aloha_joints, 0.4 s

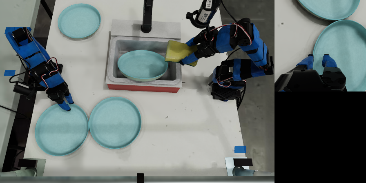R joints 13 -48 9 88 94, 22 -147 203, 11 65 -75, 99 -16 1, 43. L joints 52 -70 84 47 -36, -121 233 34, -38 -31 -87, -92 9 37, 22. Camera -279 -17 669, 34 1 -94, 7 -100 1
[0.903, -1.220, 1.474, 0.812, -0.637, 0.20, 0.234, -0.841, 0.163, 1.531, 1.633, 0.38]

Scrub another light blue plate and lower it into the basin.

[0.918, -1.122, 1.500, 0.686, -0.623, 0.00, 0.234, -0.841, 0.163, 1.531, 1.633, 0.36]
